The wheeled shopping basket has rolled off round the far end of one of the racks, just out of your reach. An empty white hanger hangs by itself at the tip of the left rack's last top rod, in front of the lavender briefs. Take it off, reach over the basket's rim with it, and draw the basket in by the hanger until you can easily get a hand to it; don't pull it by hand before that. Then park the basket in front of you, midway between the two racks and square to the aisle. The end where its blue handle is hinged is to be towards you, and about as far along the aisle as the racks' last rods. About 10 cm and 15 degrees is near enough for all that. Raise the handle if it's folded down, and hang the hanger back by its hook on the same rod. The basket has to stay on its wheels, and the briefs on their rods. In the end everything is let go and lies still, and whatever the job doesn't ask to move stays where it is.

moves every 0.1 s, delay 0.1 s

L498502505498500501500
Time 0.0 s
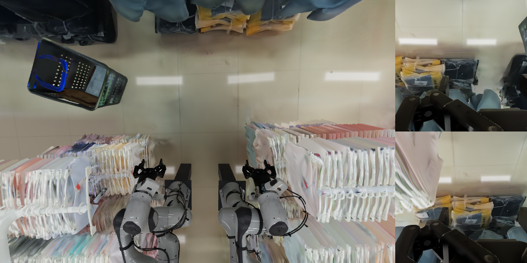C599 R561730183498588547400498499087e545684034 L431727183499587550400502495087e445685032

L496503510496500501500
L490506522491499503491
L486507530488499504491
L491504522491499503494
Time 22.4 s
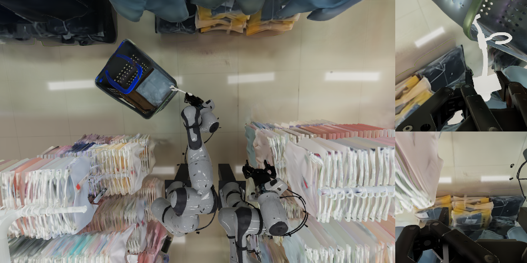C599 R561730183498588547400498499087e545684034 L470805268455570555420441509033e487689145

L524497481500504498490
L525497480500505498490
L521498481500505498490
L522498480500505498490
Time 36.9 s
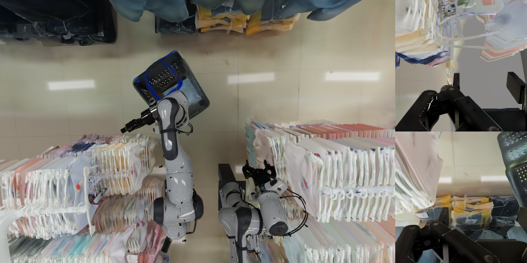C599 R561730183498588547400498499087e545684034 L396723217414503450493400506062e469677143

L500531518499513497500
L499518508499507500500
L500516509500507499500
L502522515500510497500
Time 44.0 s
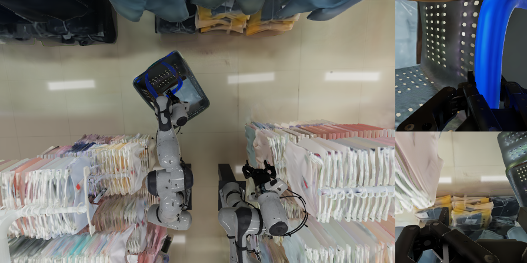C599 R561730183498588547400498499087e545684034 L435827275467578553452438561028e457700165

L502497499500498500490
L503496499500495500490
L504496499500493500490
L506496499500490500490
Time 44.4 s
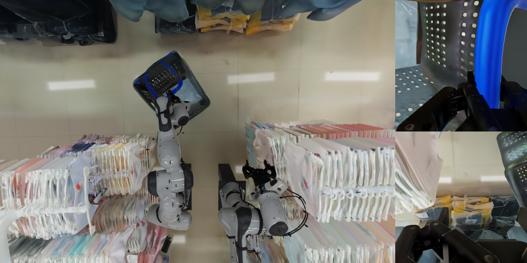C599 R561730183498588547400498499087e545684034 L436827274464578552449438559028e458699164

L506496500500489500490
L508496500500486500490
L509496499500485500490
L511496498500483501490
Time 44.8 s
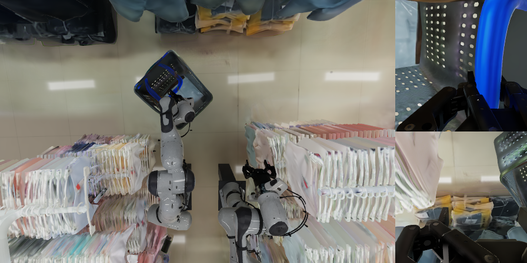C599 R561730183498588547400498499087e545684034 L439826274456578544438438548028e460699164

L512497498500482501490
L512497498500481500490
L512498498500482500490
L511498497500482500490
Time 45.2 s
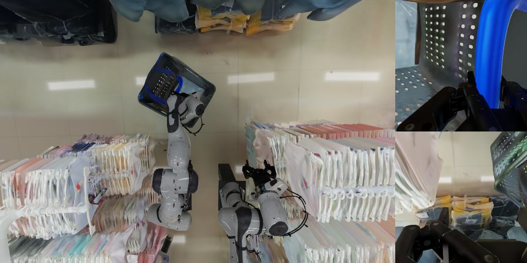C599 R561730183498588547400498499087e545684034 L444826273445578531428438530028e464701164

L512499495500481501490
L514499494500481500490
L514499494500481500490
L513499493500482500490
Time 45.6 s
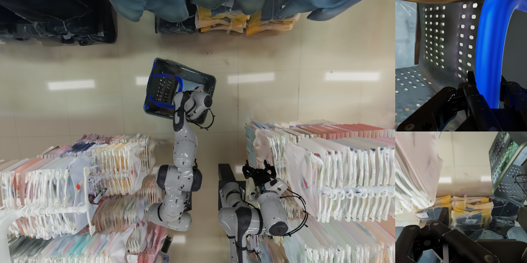C599 R561730183498588547400498499087e545684034 L449826270439578514422438509028e468706165

L513499492500482501490
L514499491500481500490
L515499490500481500490
L515499490500481500490
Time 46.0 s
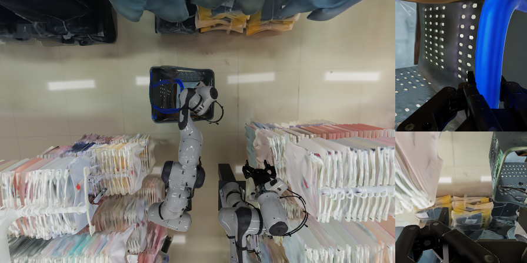C599 R561730183498588547400498499087e545684034 L454826266437578497423437488028e471713167

L514499489500482501490
L516499488500481500490
L516499488500482500490
L516498487501481500490
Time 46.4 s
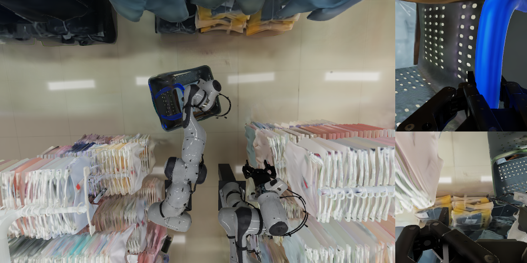C599 R561730183498588547400498499087e545684034 L461826261440578480429437467028e473722169

L515499486500481500490
L516499484500481500490
L516499485500482500490
L516499483501481500490
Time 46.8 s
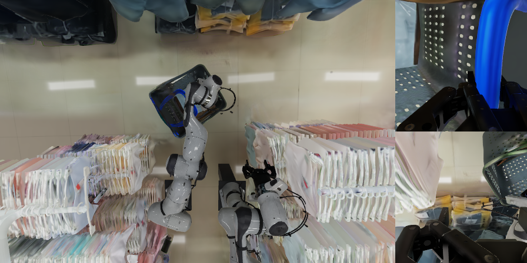C599 R561730183498588547400498499087e545684034 L467826254448578464441437449028e473730171

L516498483500481500490
L516499482500481500490
L515499481500481500490
L516499479500481500490
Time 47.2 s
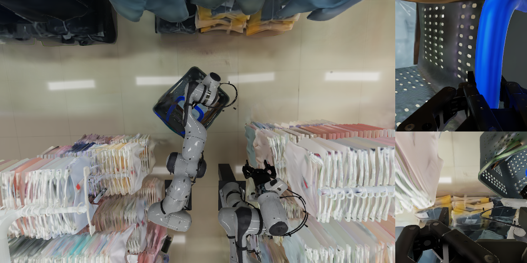C599 R561730183498588547400498499087e545684034 L474826247460577451458437435028e472734171

L516498478500481500490
L516498478500482500490
L517498477501481500490
L517499476501481500490
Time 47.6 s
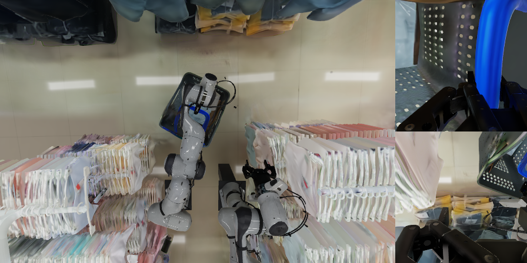C599 R561730183498588547400498499087e545684034 L482826238475577442477437426028e471728171

L516499475500481501490
L514500476500483501490
L512500479500486500490
L510500484501489500490
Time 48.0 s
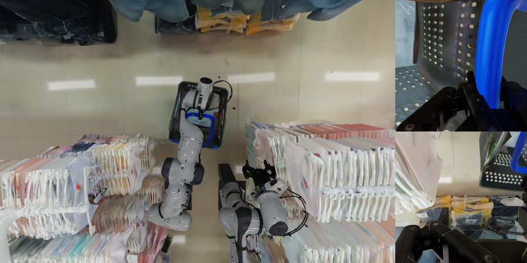C599 R561730183498588547400498499087e545684034 L489826228491577437498437423028e470717169

L505499491501494500490
L504500493501495500490
L504500493500494500490
L506500491500493501490
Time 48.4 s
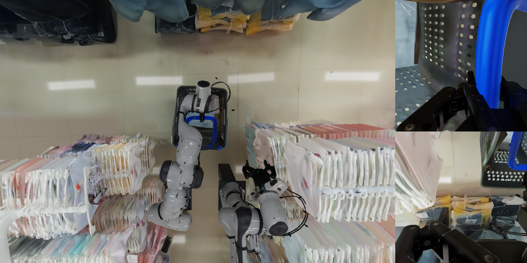C599 R561730183498588547400498499087e545684034 L491826224497577437505437423028e469711167

L505500492500495501490
L504499494501496500490
L504499494501495500490
L504500493501495500490
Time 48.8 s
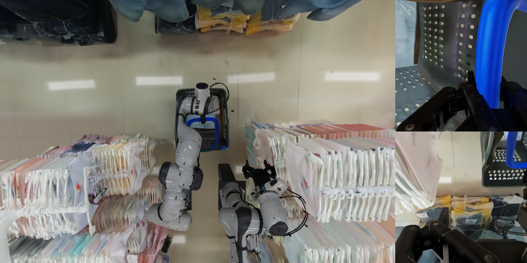C599 R561730183498588547400498499087e545684034 L493826221502577437511437423028e469708166

L503500494500496501490
L502500497
hold
hold
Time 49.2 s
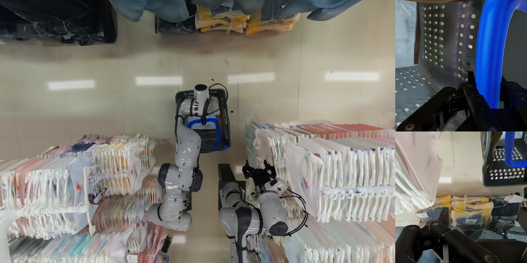C599 R561730183498588547400498499087e545684034 L495826219505577437514437424028e468706166

hold
L500495500499501500490
L500490499498502500490
L501478496494502500490
L502470494491502500490
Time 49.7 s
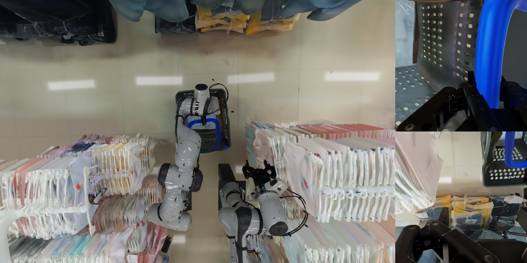C599 R561730183498588547400498499087e545684034 L495824219504576435514435425028e468707166

L502462491488501499490
L502460490487500499490
L502458487486499499490
L503460486486499499490
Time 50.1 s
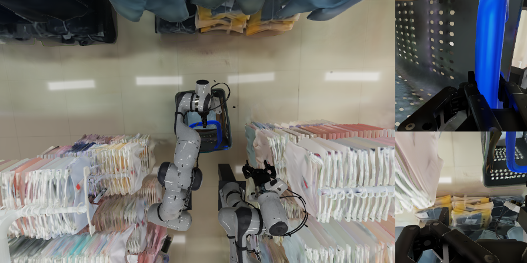C599 R561730183498588547400498499087e545684034 L496809215504565424512424436027e467708167

L504461482486499498490
L504461480486499498490
L504463477490499499490
L504464475493500500490
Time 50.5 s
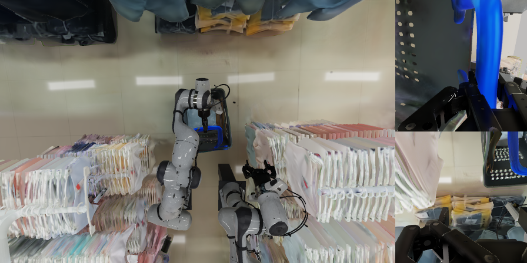C599 R561730183498588547400498499087e545684034 L498795208506549413511413452026e466708167

L504465470501500500490
L503468468508501500490
L502474466515501500490
L500478465517502501490
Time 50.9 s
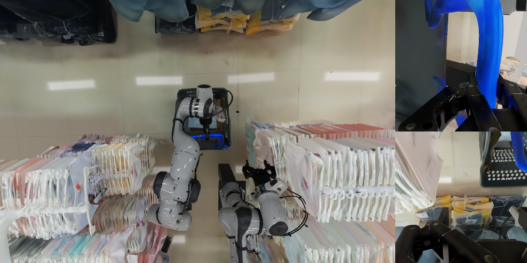C599 R561730183498588547400498499087e545684034 L500783198505555416511417446026e466692157

L500487476510500500490
L500488475510500501490
L500487473513500501490
L500488475512501501490
